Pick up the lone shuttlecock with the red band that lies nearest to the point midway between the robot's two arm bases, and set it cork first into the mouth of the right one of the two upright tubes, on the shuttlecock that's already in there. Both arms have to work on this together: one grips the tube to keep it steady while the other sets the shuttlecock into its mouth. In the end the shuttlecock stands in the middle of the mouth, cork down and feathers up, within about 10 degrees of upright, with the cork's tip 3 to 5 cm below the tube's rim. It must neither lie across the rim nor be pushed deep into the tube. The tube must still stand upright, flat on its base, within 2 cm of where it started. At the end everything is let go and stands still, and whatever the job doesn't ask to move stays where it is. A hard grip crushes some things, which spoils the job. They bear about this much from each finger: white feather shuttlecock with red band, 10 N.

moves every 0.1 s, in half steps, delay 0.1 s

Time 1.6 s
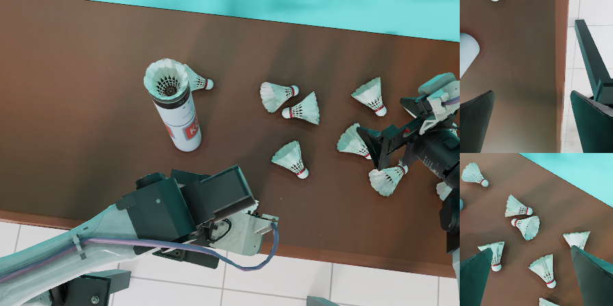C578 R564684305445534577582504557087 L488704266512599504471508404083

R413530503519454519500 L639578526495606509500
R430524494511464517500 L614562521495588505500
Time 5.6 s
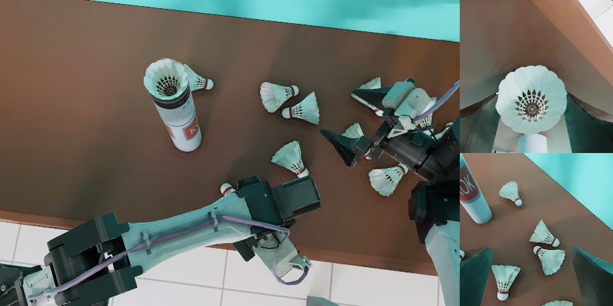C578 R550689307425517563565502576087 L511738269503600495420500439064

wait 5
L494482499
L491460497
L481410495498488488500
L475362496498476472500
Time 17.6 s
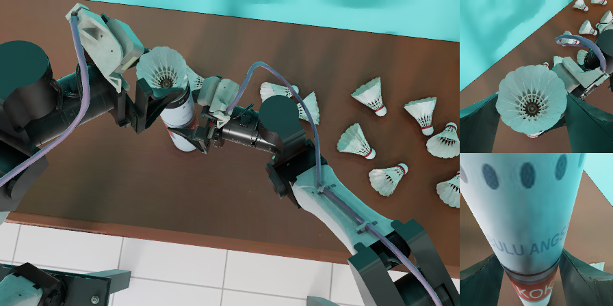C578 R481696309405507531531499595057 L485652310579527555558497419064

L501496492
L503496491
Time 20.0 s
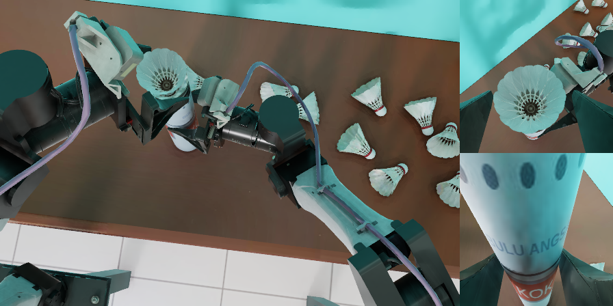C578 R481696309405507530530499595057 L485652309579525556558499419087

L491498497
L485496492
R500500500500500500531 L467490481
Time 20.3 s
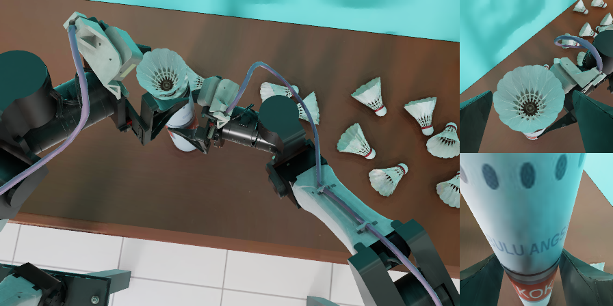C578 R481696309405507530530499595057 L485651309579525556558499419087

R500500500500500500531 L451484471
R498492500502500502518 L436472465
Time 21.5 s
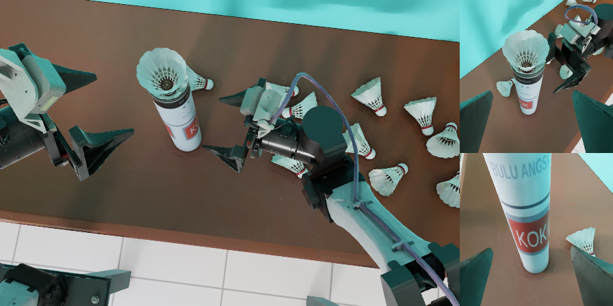C578 R497698304406509533533503594087 L469643296580526555557495418087

R501470490510494502500 L491480507506498501500
R501472492510496502500 L493486507506498501500
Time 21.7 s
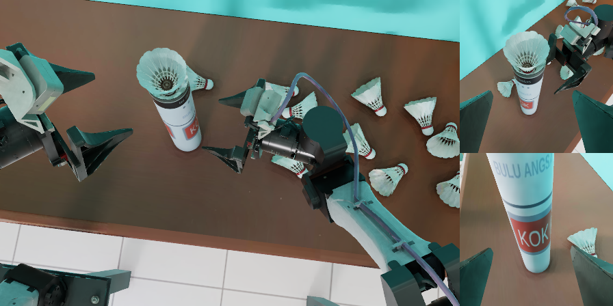C578 R497698304406509532532503595087 L469641296579526555558496418087

R501472494510496502500 L497496507
R501476496509498503500 L499502506
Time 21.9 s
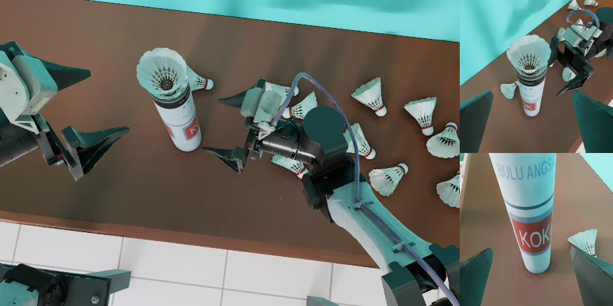C578 R497697304405508531531502595087 L468640296579525556558498419087

R502486498 L499502504
R502492500 L501502504
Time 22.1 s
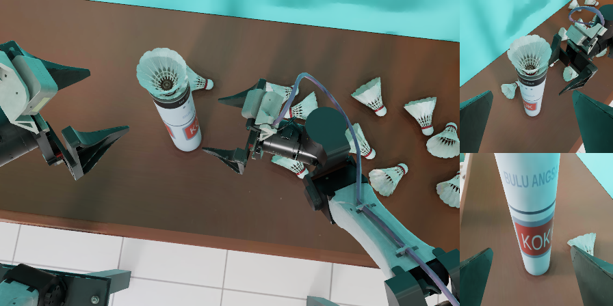C578 R497695303405507531531500595087 L468640297579525556558498419087

hold
hold
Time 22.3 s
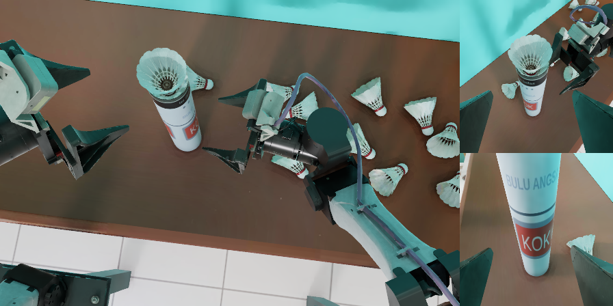C578 R497695303405507530531500595087 L468640297579525556558498419087

hold
hold
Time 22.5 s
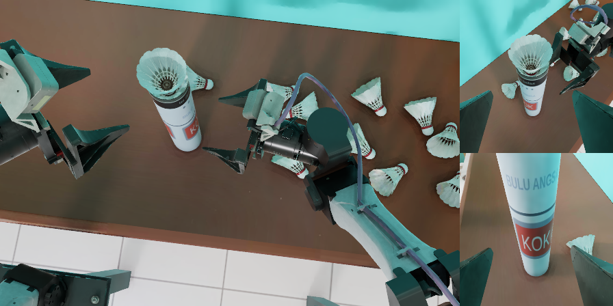C578 R497695303405507530531500595087 L468640297579525556558498419087

hold
hold
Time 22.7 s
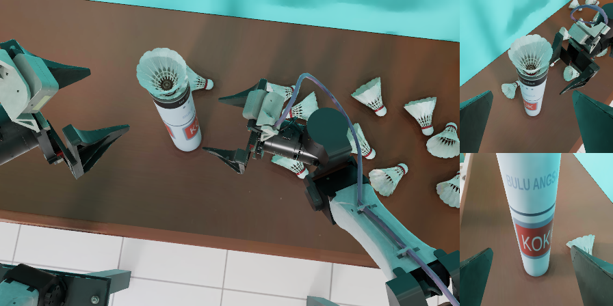C578 R497695303405507530531500595087 L468640297579525556558498419087

hold
hold
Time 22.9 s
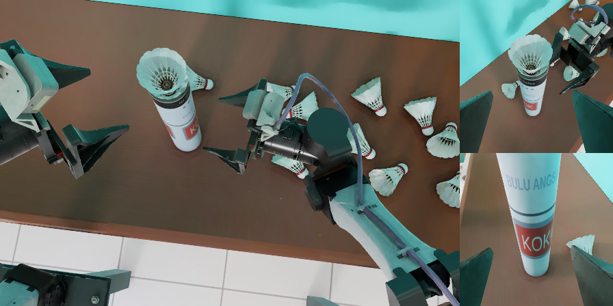C578 R497695303405507531531500595087 L468640297579525556558498419087

hold
hold
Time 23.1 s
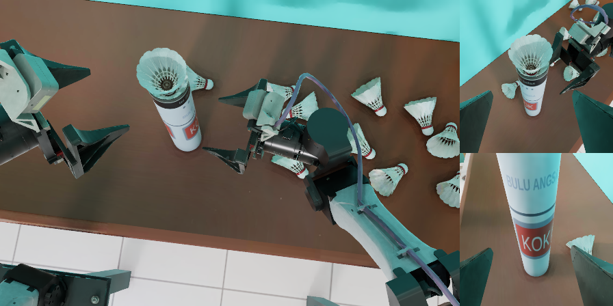C578 R497695303405507531531500595087 L468640297579525556558498419087

hold
hold
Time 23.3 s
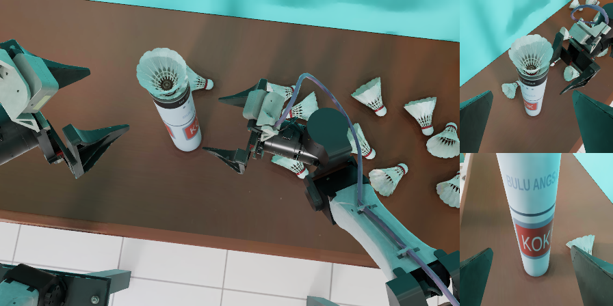C578 R497695303405507531531500595087 L468640297579525556558498419087

done
